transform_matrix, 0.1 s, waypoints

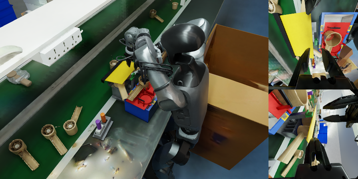R 275 -117 187, 51 81 -30, 27 18 95, 0. L 262 -25 215, 0 -1 -100, -100 8 0, 31. Camera -78 568 801, 33 -59 -74, -87 -48 0
right matrix: -0.818 0.265 0.511 0.275 0.563 0.185 0.806 -0.117 0.119 0.946 -0.300 0.187; gripper: 0.000
left matrix: -0.081 -0.997 0.001 0.262 -0.997 0.081 -0.006 -0.025 0.006 -0.002 -1.000 0.215; gripper: 0.031

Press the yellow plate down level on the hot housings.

right matrix: -0.812 0.235 0.534 0.281 0.584 0.317 0.747 -0.105 0.006 0.919 -0.394 0.181
left matrix: -0.077 -0.997 -0.009 0.260 -0.997 0.077 -0.003 -0.026 0.003 0.009 -1.000 0.199; gripper: 0.030
